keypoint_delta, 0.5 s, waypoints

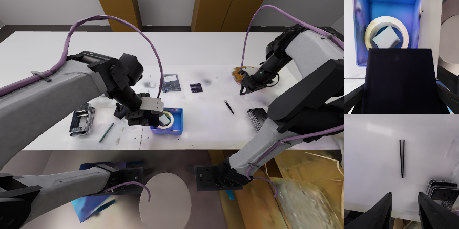R 379 397 326, 1 100 0, 96 -1 29, 31. L -101 388 186, 27 96 -2, 0 -2 -100, 78. Camera 550, 2 90 44, 100 -2 0

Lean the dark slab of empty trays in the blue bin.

R500500499504499503495499501 L662515521390507549393503467
